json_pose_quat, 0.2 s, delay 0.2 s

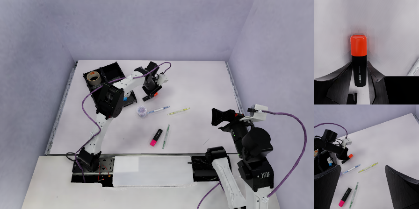R 136 -286 336, 100 4 -9, 1 -93 -38, 82. L 431 7 22, 20 -31 -93, -85 -53 0, 26. Camera -183 2 942, 51 -3 -86, -2 -100 2
{"right": {"position": [0.136, -0.286, 0.336], "rotation": [0.144, -0.727, 0.126, -0.659], "gripper": 0.082}, "left": {"position": [0.431, 0.007, 0.022], "rotation": [0.091, 0.860, -0.474, 0.167], "gripper": 0.026}}

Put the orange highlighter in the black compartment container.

{"right": {"position": [0.136, -0.286, 0.337], "rotation": [0.144, -0.727, 0.125, -0.660]}, "left": {"position": [0.427, 0.030, 0.127], "rotation": [0.086, 0.885, -0.428, 0.162], "gripper": 0.000}}
